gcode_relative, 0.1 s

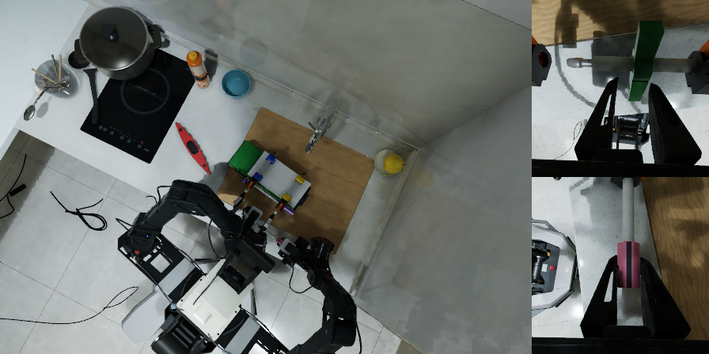R 269 -53 54, -5 75 -66, 100 8 1, 18. L 231 79 53, 33 4 -94, 9 -100 -1, 25. Camera 237 8 1458, 12 10 -99, 65 -76 1

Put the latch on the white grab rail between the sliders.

T1 G91 G1 X0.0 Y0.0 Z0.0 A0.0 B0.0 C0.0 S0.0
T2 G91 G1 X-2.9 Y5.1 Z9.7 A1.8 B0.4 C-2.6 S65.5
